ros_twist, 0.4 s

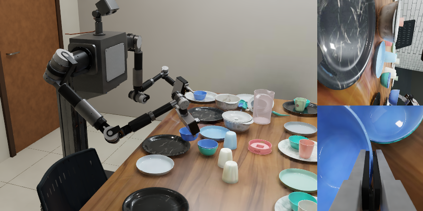R 551 -31 129, 19 47 -86, 67 -71 -24, 2. L 357 636 105, 84 -43 -34, 30 -16 94, 82. Camera 946 -1679 907, -32 88 -34, 94 34 0

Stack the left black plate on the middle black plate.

right_twist: {linear: {x: 0.206, y: 0.005, z: 0.035}, angular: {x: -0.09, y: 0.17, z: -0.54}}
right_gripper: {position: 0.000}
left_twist: {linear: {x: 0.000, y: 0.000, z: 0.000}, angular: {x: 0.00, y: 0.00, z: 0.00}}
left_gripper: {position: 0.082}
